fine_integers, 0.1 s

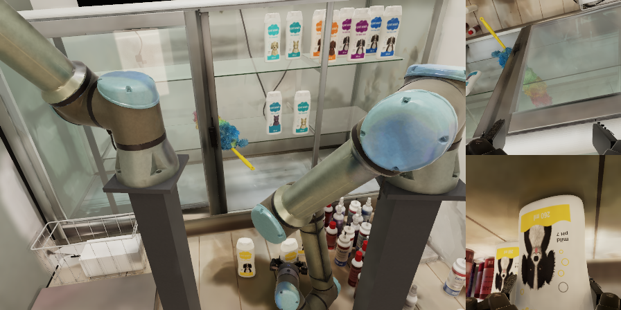R 269 -68 89, 89 -6 -45, 7 100 0, 67. L 374 364 1096, 46 0 -89, 1 100 1, 88. Camera -566 2 1048, 86 14 -48, 12 -99 -6
26859,-6788,8901,712,20373,-464,6691,37431,36388,109598,100,26667,72,8759

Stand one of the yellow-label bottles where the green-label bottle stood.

26901,-6753,9164,713,20376,-470,5838,37431,36388,109601,100,26666,71,8760
